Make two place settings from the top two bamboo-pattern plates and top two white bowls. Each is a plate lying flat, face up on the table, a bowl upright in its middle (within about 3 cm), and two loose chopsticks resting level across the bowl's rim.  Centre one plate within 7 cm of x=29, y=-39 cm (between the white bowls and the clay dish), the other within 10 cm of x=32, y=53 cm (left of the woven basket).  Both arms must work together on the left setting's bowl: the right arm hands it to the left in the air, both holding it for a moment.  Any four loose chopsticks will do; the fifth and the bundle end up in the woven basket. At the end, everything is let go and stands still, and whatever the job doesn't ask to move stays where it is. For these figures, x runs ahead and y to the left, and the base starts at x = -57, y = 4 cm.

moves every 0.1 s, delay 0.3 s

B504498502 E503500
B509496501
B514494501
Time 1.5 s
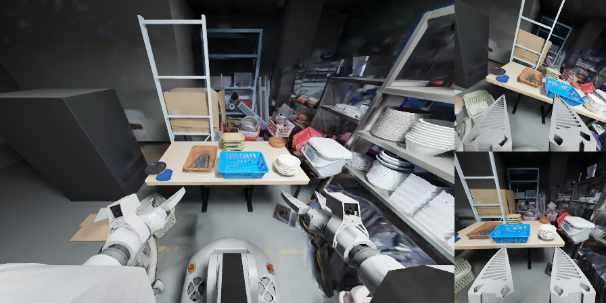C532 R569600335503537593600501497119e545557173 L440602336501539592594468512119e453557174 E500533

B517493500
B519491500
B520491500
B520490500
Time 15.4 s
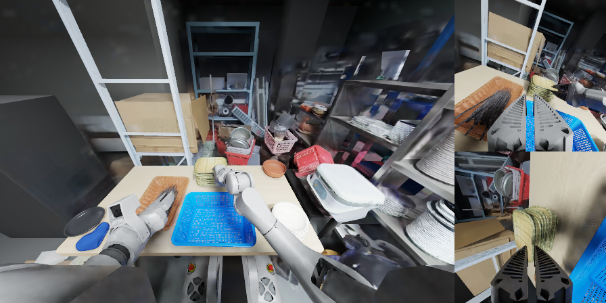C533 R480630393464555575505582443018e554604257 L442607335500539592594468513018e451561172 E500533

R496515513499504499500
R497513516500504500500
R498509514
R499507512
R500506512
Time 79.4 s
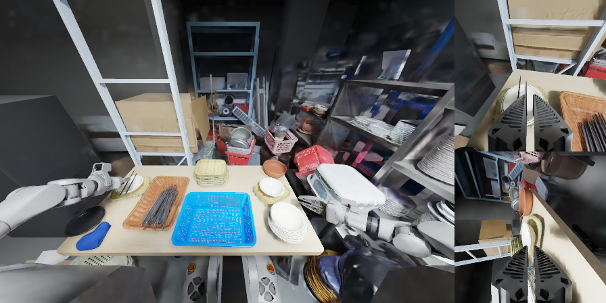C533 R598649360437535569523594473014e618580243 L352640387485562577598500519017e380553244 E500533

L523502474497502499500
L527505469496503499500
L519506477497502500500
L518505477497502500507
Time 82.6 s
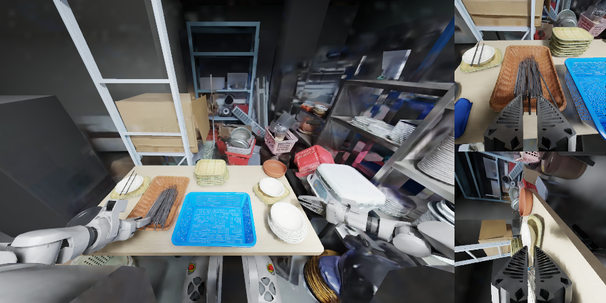C533 R598649360437535569523594473014e618580243 L406646331503578563600500496034e387544203 E500533

L498501504
L499499503
L499499502
hold
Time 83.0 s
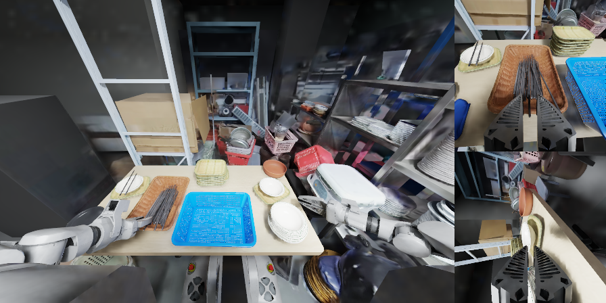C533 R598649360437535569523594473014e618580243 L406648332503578563600500496034e386545204 E500533

hold
L499508510500499500489
L499516518500498500489
L499515523500498500488
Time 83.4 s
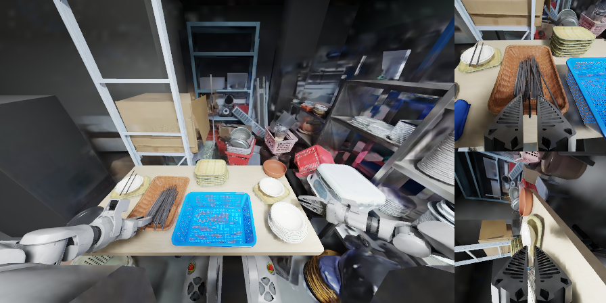C533 R598649360437535569523594473014e618580243 L406648333503578563600500496034e386546205 E500533

L498513523501498501494
L498512520
L498511518
L497505512501500500484
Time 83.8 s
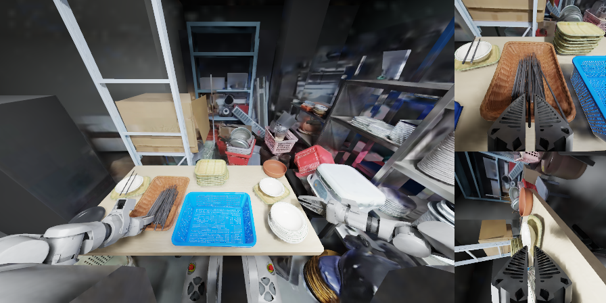C533 R598649360437535569523594473014e618580243 L407655338501578562600500498018e385550211 E500533

L497499506501500500484
L499499502500500500495
L499499502
L499499501500500500496
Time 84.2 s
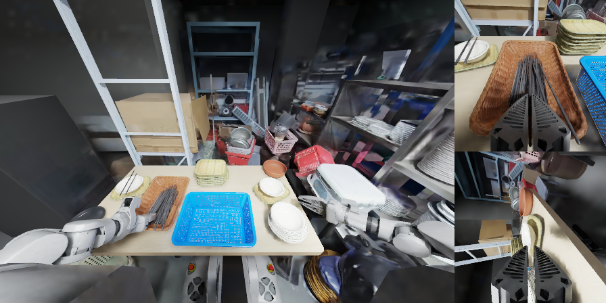C533 R598649360437535569523594473014e618580243 L406659343501578563600500499005e384554217 E500533

L499490497
L499479494501500500496
L502466494507500500496
L503458495513500499496
